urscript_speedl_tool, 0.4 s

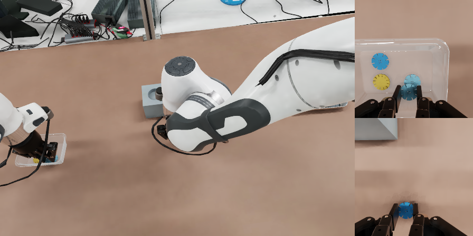R -29 772 386, -5 100 -3, 99 5 14, 28. L -460 770 327, 2 100 -1, 100 -2 3, 28. Camera 799, -4 85 52, 100 4 0

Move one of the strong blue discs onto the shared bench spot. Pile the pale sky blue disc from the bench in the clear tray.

speedl(in_tool([0.000, 0.001, 0.000, 0.01, -0.01, -0.01]), a=5) # right
rq_move(172) # right
speedl(in_tool([0.001, -0.001, -0.001, 0.00, 0.00, 0.00]), a=5) # left
rq_move(231) # left
